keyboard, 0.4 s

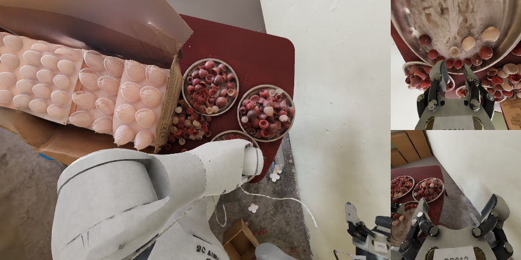R 501 407 -237, 28 29 91, 95 2 -30, 126. L 166 634 -104, 17 98 -4, -98 17 4, 36. Camera 704, 0 100 -4, 100 0 0

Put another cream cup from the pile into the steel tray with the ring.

L> a145 r8 w93 i8 q1 j3 x1
